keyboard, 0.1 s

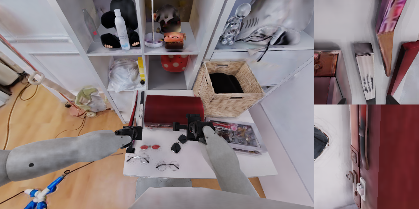R 182 631 251, 2 91 41, 5 -41 91, 88. L -127 678 242, 2 89 45, -100 -1 7, 29. Base. Head 0 58. Camera 804, 0 85 53, 100 0 0

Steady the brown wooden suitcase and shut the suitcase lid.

R> d2 s1 x1
